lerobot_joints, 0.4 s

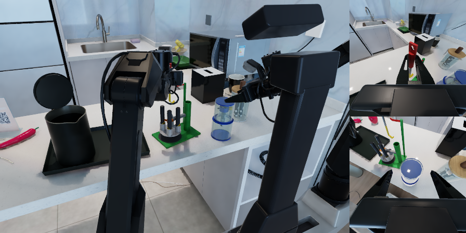R joints 26 85 -38 -20 -2 0, 335 -167 191, 79 38 -49, 43 -90 0, 96. L joints -33 117 -75 -38 1 0, 486 27 257, 85 -52 -11, -52 -85 1, 16. Camera -278 333 533, 80 -34 -49, -39 -92 0
{"right_j1.pos": 25.8, "right_j2.pos": 84.6, "right_j3.pos": -38.2, "right_j4.pos": -19.6, "right_j5.pos": -2.0, "right_j6.pos": -0.5, "right_grip.pos": 95, "left_j1.pos": -32.6, "left_j2.pos": 116.8, "left_j3.pos": -75.3, "left_j4.pos": -38.0, "left_j5.pos": 1.3, "left_j6.pos": 0.2, "left_grip.pos": 16}

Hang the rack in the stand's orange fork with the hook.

{"right_j1.pos": 25.8, "right_j2.pos": 84.6, "right_j3.pos": -38.2, "right_j4.pos": -19.6, "right_j5.pos": -2.0, "right_j6.pos": -0.5, "right_grip.pos": 96, "left_j1.pos": -33.1, "left_j2.pos": 123.3, "left_j3.pos": -64.9, "left_j4.pos": -54.3, "left_j5.pos": 1.6, "left_j6.pos": 0.2, "left_grip.pos": 0}
